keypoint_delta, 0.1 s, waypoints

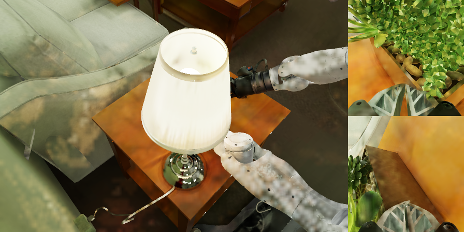R 166 785 643, -82 56 16, 58 81 12, 0. L 74 785 535, -35 52 78, 93 7 37, 0. Camera 849, 0 82 57, 100 0 0

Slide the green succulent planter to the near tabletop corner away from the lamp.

R516504492495494490499502495 L519500500506500503505500504
